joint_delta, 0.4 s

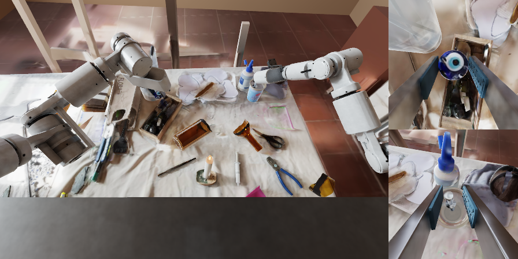R joints -49 70 67 -81 29 68 5, 680 -280 138, 69 18 -70, 26 -97 0, 27. L joints -140 -99 142 -63 -22 85 -34, 610 160 106, 32 -10 -94, -29 -96 1, 41. Torso joints 219. Base. Head 0 58. Camera 61 2 694, 53 0 -85, 0 -100 -1

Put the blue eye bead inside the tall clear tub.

R502500498498501502502499 L498502504497495501497493 T525 B500500500
